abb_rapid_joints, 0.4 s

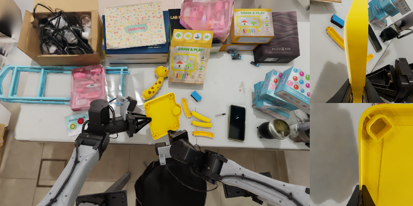R joints 59 92 45 -3 20 -53, 249 -6 82, 60 35 -72, 73 12 67, 2. L joints -14 90 47 -1 59 -10, 308 82 159, 14 -92 -37, -59 -38 71, 14. Camera 202 65 789, 25 -3 -97, -12 -99 0
T_ROB_R: MoveAbsJ [59.3,91.7,44.9,-2.9,20.1,-53.3], vmax, fine, tool0;
T_ROB_R: g_MoveTo 1.8;
T_ROB_L: MoveAbsJ [-14.4,90.1,46.9,-1.4,58.7,-9.8], vmax, fine, tool0;
T_ROB_L: g_MoveTo 13.9;

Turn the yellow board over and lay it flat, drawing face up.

T_ROB_R: MoveAbsJ [61.2,95.2,39.4,13.0,27.1,-55.6], vmax, fine, tool0;
T_ROB_R: g_MoveTo 0.0;
T_ROB_L: MoveAbsJ [-15.9,87.2,46.8,-2.2,55.5,-2.2], vmax, fine, tool0;
T_ROB_L: g_MoveTo 0.0;
